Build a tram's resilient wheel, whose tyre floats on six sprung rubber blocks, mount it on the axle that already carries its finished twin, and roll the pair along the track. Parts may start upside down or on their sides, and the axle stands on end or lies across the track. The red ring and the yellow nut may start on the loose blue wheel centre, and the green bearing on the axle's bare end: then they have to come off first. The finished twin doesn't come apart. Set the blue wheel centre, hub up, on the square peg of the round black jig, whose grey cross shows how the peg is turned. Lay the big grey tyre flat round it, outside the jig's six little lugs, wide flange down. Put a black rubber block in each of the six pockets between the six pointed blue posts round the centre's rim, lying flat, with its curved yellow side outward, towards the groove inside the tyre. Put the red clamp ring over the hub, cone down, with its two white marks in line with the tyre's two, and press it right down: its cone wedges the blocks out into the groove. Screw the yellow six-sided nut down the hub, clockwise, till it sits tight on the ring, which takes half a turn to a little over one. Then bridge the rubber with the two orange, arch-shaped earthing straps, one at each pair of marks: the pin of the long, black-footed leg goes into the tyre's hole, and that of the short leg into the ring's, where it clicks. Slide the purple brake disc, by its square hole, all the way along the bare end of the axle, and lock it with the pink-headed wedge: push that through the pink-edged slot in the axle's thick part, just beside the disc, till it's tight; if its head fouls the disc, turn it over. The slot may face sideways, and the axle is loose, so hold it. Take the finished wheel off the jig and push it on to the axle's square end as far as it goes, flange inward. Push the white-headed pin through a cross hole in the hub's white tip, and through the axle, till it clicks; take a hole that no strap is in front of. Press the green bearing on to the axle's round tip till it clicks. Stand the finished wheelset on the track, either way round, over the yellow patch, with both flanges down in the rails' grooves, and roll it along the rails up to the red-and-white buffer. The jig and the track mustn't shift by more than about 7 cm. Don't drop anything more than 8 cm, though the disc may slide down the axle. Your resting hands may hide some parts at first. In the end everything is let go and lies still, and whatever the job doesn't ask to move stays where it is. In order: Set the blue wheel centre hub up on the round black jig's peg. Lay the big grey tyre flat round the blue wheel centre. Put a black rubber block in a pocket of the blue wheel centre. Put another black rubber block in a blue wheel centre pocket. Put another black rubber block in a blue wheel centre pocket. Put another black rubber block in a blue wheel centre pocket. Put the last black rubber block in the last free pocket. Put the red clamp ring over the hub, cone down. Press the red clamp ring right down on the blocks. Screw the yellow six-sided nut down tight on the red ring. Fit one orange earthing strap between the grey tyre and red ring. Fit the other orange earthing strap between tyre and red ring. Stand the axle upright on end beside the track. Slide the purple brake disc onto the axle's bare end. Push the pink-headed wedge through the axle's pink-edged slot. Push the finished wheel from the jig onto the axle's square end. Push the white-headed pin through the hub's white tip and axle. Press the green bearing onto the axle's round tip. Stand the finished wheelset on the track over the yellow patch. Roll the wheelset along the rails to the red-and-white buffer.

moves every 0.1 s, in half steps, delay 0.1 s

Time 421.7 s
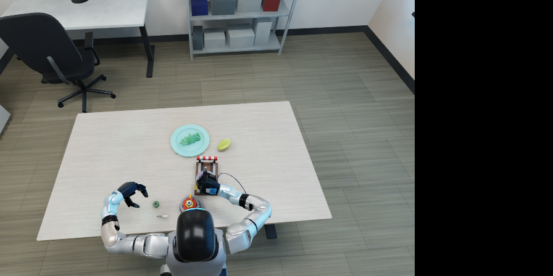C556 R495763371483571569402493484022e555739323 L419766341550579465555502584046e409735293

R500492494502500500515
R501482488502500502511
R501476480502500502508
R501470476502500502507
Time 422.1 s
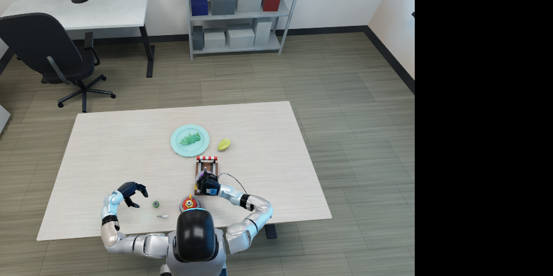C556 R496763369485572568401493485034e556738322 L419766341550579465555502584046e409735293

R499468474502498502506
R499468474502498502505 L505492510506514502500
R499468474502498504505 L513484521510530505500
R500462470504500504505 L525484523512540505500
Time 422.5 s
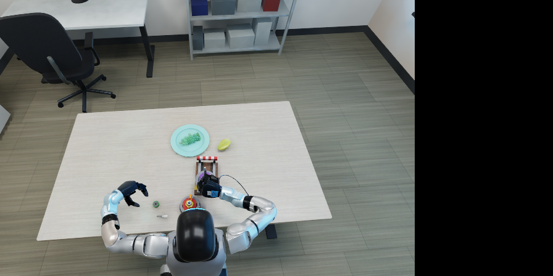C556 R497759365485572568401494485036e559735320 L419764343548581466559499581046e410735295

R502456464504500504505 L533490518508540506500
R502464466496506504505 L545492512508540506500
R501474472486512503500 L557492513510542509500
R503488478476520505505 L571496512510544509500
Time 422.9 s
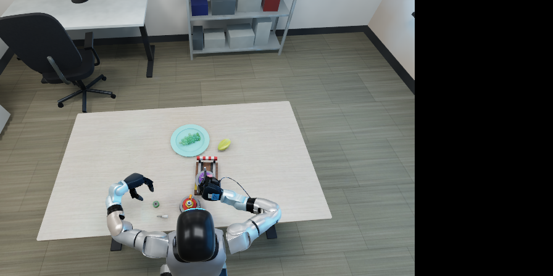C556 R498754360487573567401494487036e562732318 L426761347537585462576495564046e413735304

R507498482468526502505 L581494512512544507500
R511502485466528502505 L584498506512542507500
R513504487466528502505 L586500504512540507500
R509502490476518503505 L562502503508530504500
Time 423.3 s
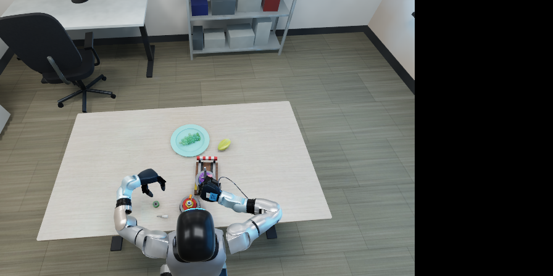C556 R499753357496584554400493504037e563730318 L439759349524589461590494543046e416737309

R512504491478518503505 L562504503508530504500
R516504491476522503505 L570506502510532505500
R514502493480520503505 L562506499508528504500
R516504493476520503500 L562508495510528505500
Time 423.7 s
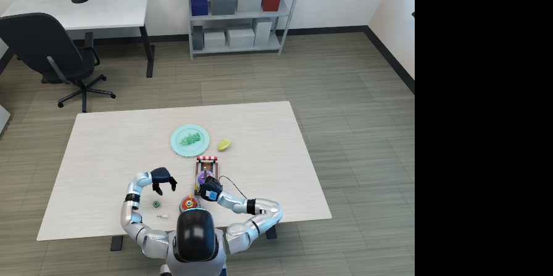C556 R502755356502591541401495516037e563730318 L450760350515591462597494525046e420738314

R522506493474524503500 L572512496512534505500
R516504495480520503500 L558508495510528505500
R518504493478520503500 L554514493510530505500
R524506493472524503500 L561522489512534505500
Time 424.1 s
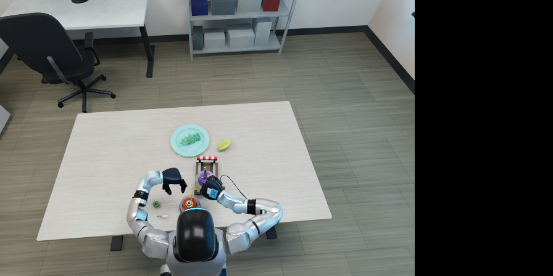C556 R505756355507596527404498529037e563729317 L459762350507594466600496509046e425740318

R531510490466528502500 L569530484514542505500
R534512492466530502500 L561536479516544507500
R536512492466530502500 L547544474516544507500
R536512492466530502500 L536550472516544507500
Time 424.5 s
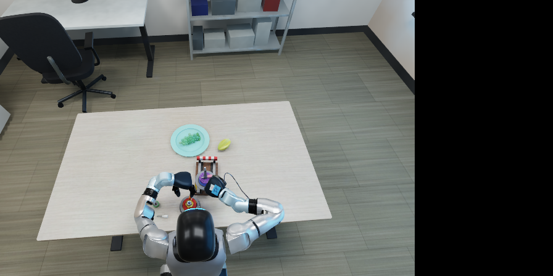C556 R510759354509599506410506543037e564727317 L470767347498596473599498485046e431742321

R538514492466532502500e507500488 L519562475512534507500
R540514494466532500500e507500488 L511568479508524504500
R542512496466532500500 L505548486504512502500
R542510498466530500500 L502522494502506502500
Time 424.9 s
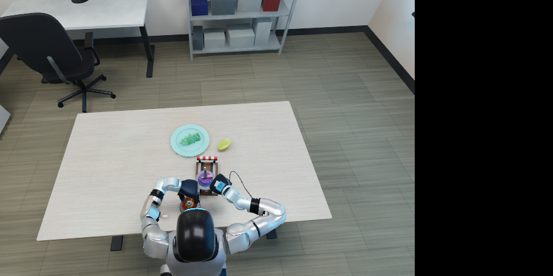C556 R517762352508598482419517556037e565726314 L473777344491597479595502468046e436745321

R550514497468526508500 L506502498
R558516497469520516500 L508500498
R564518493473512527500 L510498497
R564516493476506537500 L510498499
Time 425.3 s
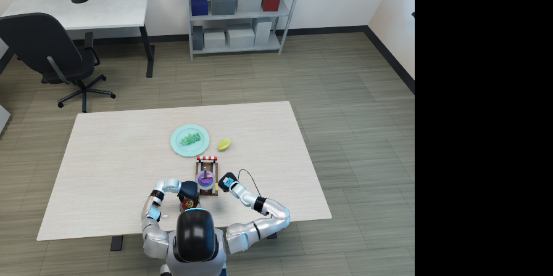C556 R527765352501593462427526563037e568722310 L472779343490597480595503468046e437746321

R562512495478504543500 L510498499
R558508499480504543500 L510498497
R538502502486502529500 L510496499
R538500498487504527500 L510496499e498490506
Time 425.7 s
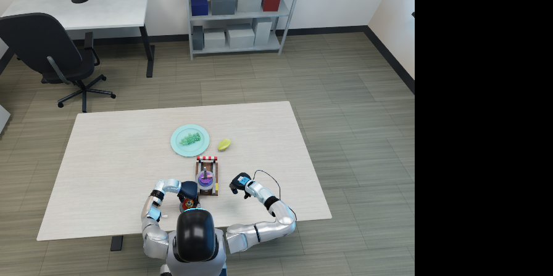C556 R538767351480585450423518561037e570718305 L472779343490597480595503468046e436746321

R538500498485504527500 L510496499e496490506
R536500498485506525500 L512498497
R530494500485506525500 L514498495500506498500
R528492499485506525500 L512496497
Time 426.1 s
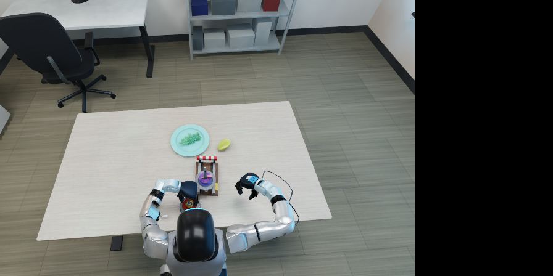C556 R544767350468576443421512560037e570720306 L472779343489597480595504468046e436745322

R526490501487506525500 L512496499
R520490501491506518500 L512496499
R516486503491506518500 L510496499
R512484503489504519500 L510496497
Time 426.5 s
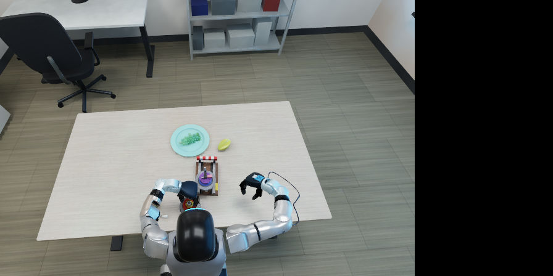C556 R548767350459567438421507560037e569724308 L472779344489597480594504467046e436745322

R512482505489506523500 L510498497
R514482503491506520500 L510496497
R510486505495506514500 L510498497
R506490504500506506500 L510498497
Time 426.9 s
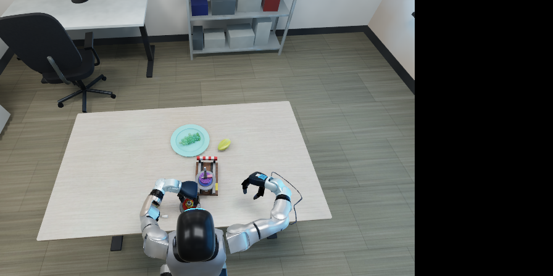C556 R549765350452557433420503560037e567727311 L472779343489597480594504467046e436745322

R504494504 L510498497
R504496502 L510498497
R506498502 L510498497
R506498502 L508498496
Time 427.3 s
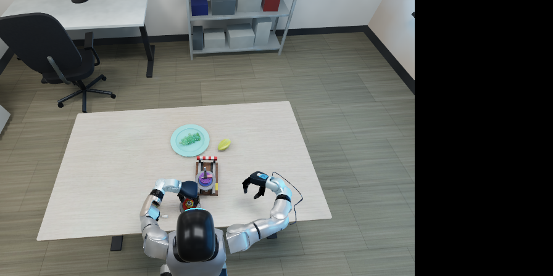C556 R550764350450556434421502561037e567727311 L472779343489597480594504467046e436745322

R506498502 L510498497
R504498502 L508498498
R504498502 L508498498
L508498498
L508498498
L506498498
L506498498
L504498500
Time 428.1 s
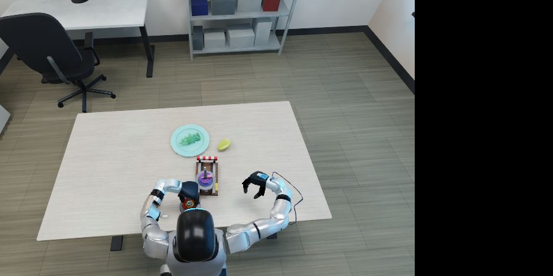C556 R550764351450556434421501561037e567727311 L473779343489597480594504466046e436745322

L504498500
L504498500
L504498500
L504498500
L504498498
L504498498
L504498498
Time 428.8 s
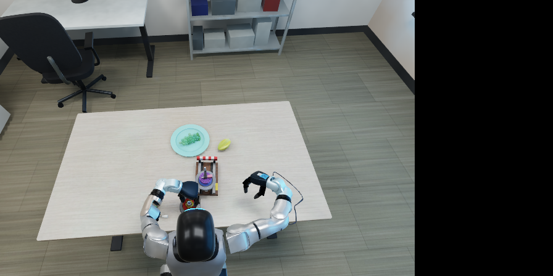C556 R550764351449556435422501562037e567727311 L473779343489597480594503466046e436745322

hold
hold
hold
hold
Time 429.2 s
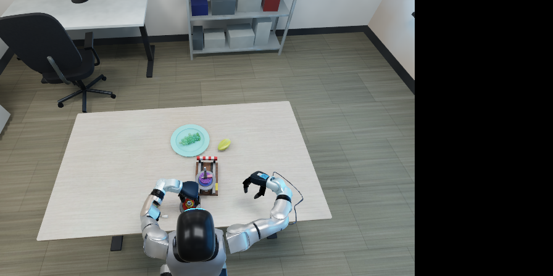C556 R550764351449556435422501562037e567727311 L473779343489597480594503466046e436745322

L498504504
L494506508
L492516506
L494520504
L498520500
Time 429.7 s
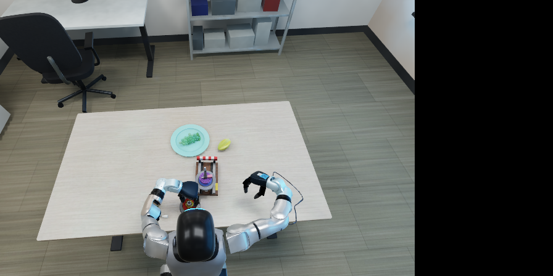C556 R550764351449556435422501562037e567727311 L473780344490598480594503465046e437745322

L496514500
L496514500
L496516500
L496518498e496494502
